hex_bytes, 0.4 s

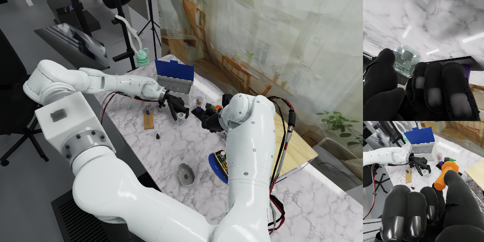R 133 580 469, 36 52 78, 75 -65 9, 14, tips 7 -129 190, 20 -144 183, 11 -119 114, 15 -111 103, 21 -115 96. L -5 891 689, 14 66 -74, 97 7 24, 42, tips -35 128 204, -28 173 203, -11 118 119, -7 114 105, 2 117 92. Camera 964, 0 80 60, 100 0 0

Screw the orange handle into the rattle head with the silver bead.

800800800800800800FFF80080080080080080080080080080080080080080080043B9E5738822AF49DAFFF800800800800800800800800800800800800800800800
